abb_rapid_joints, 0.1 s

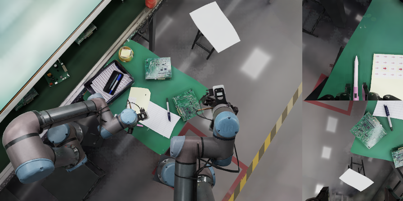R joints -72 -54 -111 -77 82 17, 379 -376 423, 49 -1 -87, 2 100 0, 88. L joints -130 -88 -138 -45 91 40, 186 -15 44, 0 0 -100, 98 18 0, 21. Camera 65 -165 1467, 20 7 -98, 34 -94 1
T_ROB_R: MoveAbsJ [-72.4,-54.0,-111.5,-76.6,81.6,17.2], vmax, fine, tool0;
T_ROB_R: g_MoveTo 87.6;
T_ROB_L: MoveAbsJ [-130.1,-87.7,-137.9,-44.8,90.6,39.9], vmax, fine, tool0;
T_ROB_L: g_MoveTo 20.8;

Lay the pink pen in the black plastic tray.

T_ROB_L: MoveAbsJ [-130.0,-90.9,-139.5,-40.2,90.5,39.9], vmax, fine, tool0;
T_ROB_L: g_MoveTo 20.6;
